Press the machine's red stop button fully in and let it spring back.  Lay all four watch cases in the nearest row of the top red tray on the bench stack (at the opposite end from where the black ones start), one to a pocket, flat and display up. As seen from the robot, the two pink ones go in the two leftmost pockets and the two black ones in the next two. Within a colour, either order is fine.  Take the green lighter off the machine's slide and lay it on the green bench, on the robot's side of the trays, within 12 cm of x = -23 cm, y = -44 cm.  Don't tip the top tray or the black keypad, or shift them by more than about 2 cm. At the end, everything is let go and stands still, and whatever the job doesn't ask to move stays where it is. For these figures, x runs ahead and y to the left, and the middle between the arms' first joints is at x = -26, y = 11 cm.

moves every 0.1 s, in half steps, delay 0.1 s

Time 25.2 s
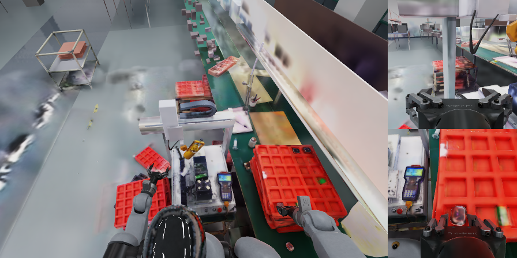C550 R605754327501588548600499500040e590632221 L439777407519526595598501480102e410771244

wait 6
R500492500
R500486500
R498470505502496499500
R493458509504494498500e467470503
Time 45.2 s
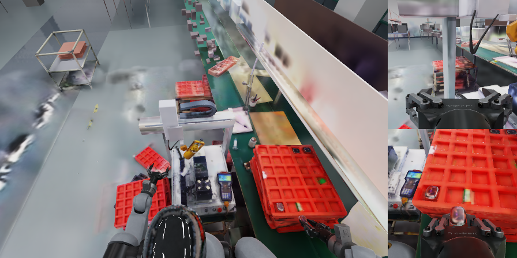C550 R624745313497578563600499506034e582642203 L439777407519526595598501480102e410771244

R484504570498510501490
R485520552500504500490
R491524530
R491520515e518498516
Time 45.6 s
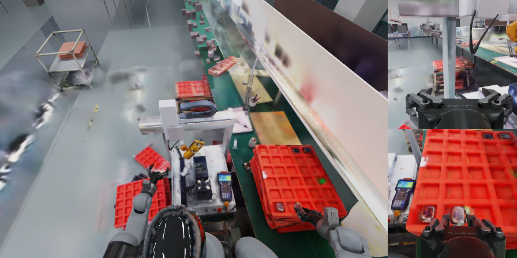C550 R623747324501578562600498500034e588643206 L439777407519526595598501480102e410771244

R495510504e507494510
R497506499
hold
hold
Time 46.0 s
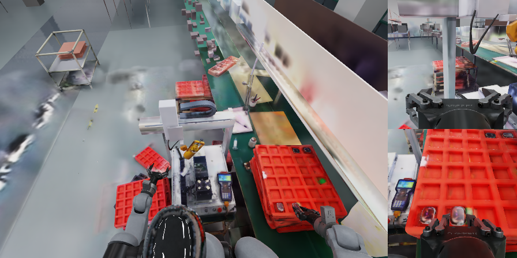C550 R622749325501578562600499501034e590643208 L439777407519526595598501480102e410771244

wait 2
R500504504
R501508508
R502506506
R505508502
R505512502
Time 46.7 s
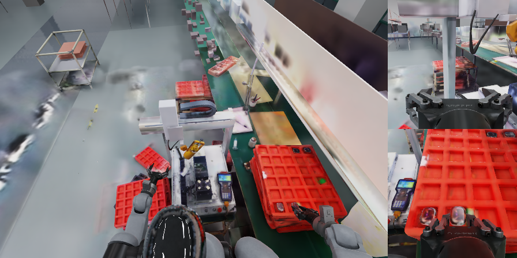C550 R622750326500578562600499501034e591644209 L439777407519526595598501480102e410771244

R503510501
R502510499
R502512499
R502510499
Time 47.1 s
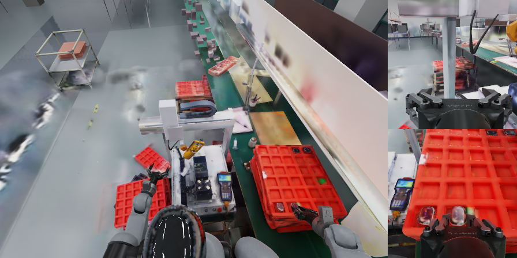C550 R622752326501578562600499501034e592644209 L439777407519526595598501480102e410771244

R502510499
R503512501
R503510501
R502504499500500500514
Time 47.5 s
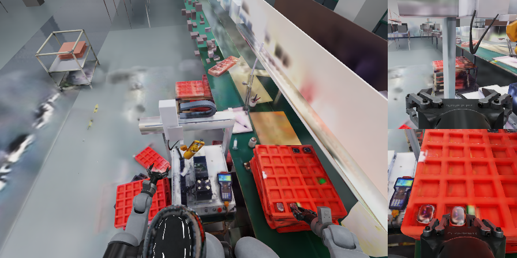C550 R622755326500578562600499501034e593645210 L439777407519526595598501480102e410771244

R504500498500500500505
hold
hold
hold
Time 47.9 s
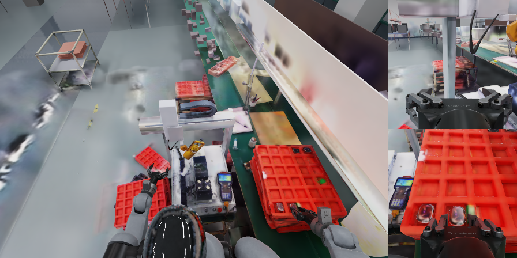C550 R622755326500578562600499501040e593645210 L439777407519526595598501480102e410771244

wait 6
R500494500
R500486500
R502468506500504500500
R503456507
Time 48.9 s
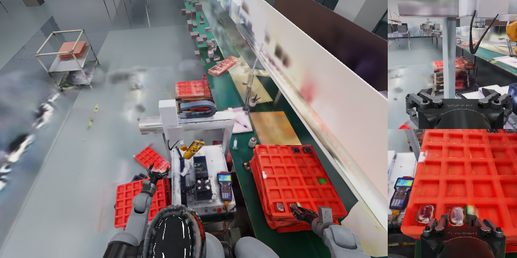C550 R623752326501579562600500499039e593645210 L439777407519526595598501480102e410771244

R509454531496514500500
R516460552491528499500
R515466581491534499500e536470569
R517472595490538502500e547460599
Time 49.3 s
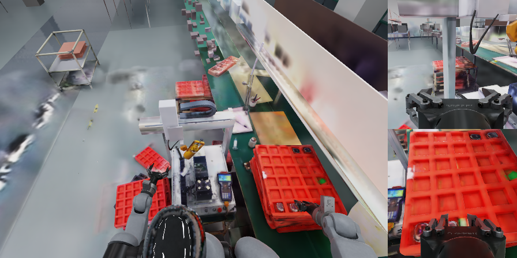C550 R628743336513581558598500479039e596643216 L439777407519526595598501480102e410771244

R523482599489540500500
R529482607493542499500
R527488613498540501500e552494626
R530492616504540498500e545500631
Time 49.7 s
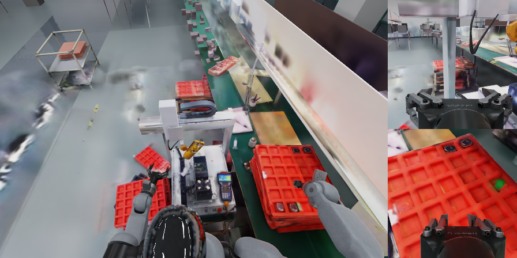C550 R634739357528584547586500448039e607641238 L439777407519526595598501480102e410771244

R537502611506540493500
R529508614508540494500
R528510610508542494500
R528512606509544492500e527558639
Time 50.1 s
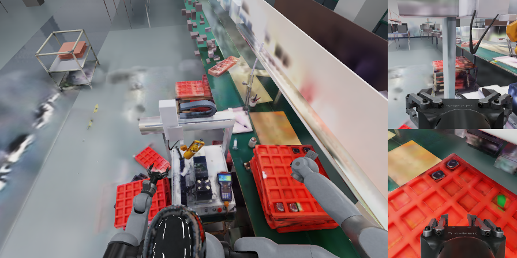C550 R643739379547579539565499424039e614646265 L439777407519526595598501480102e410771244

R526518600507546491500e504544651
R521524595506548493500
R524518592501548491500
R526514585501548491500e467576647
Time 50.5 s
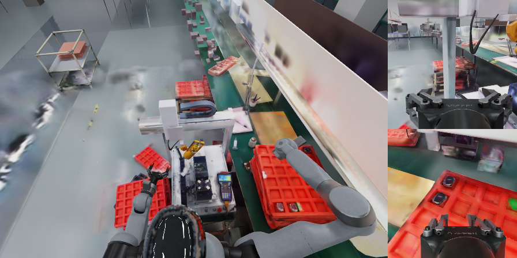C550 R649741398564573522534499406039e612653294 L439777407519526595598501480102e410771244

R525524572503544497500
R521526563501540497500
R524524546499532498500
R524528535500524500500
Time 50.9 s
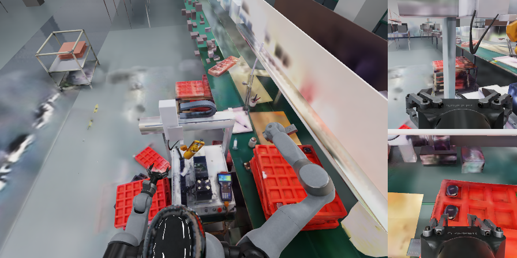C550 R653745411570572504507499400039e604666317 L439777407519526595598501480102e410771244

R524524516500514500500
R514520507
R505512502e507528501
R498506501e506524499
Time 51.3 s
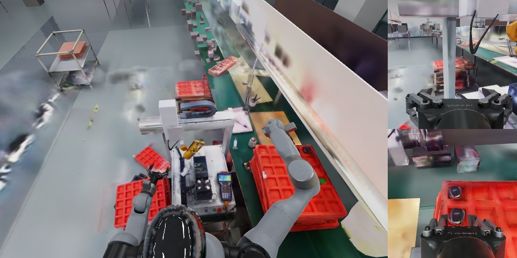C550 R657748413571570500501499400039e601672323 L439777407519526595598501480102e410771244

R496508500
hold
hold
hold
